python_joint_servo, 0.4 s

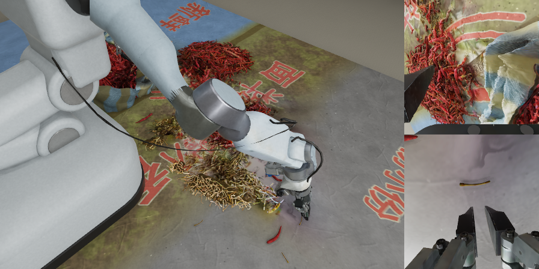R joints -55 31 -8 50 -54 12 -36, 291 -723 38, 10 -36 -93, 96 29 -1, 14. L joints 45 -17 31 -108 30 -3 23, 379 218 202, 39 -43 -81, -65 49 -58, 101. Camera -344 -845 990, 51 48 -72, 69 -73 0
right.servo_j([-0.956, 0.541, -0.139, 0.879, -0.936, 0.215, -0.629])
right.gripper.move(0.014)
left.servo_j([0.785, -0.294, 0.534, -1.891, 0.522, -0.051, 0.404])
left.gripper.move(0.101)

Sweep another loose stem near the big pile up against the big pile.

right.servo_j([-0.923, 0.580, -0.152, 0.803, -0.958, 0.228, -0.603])
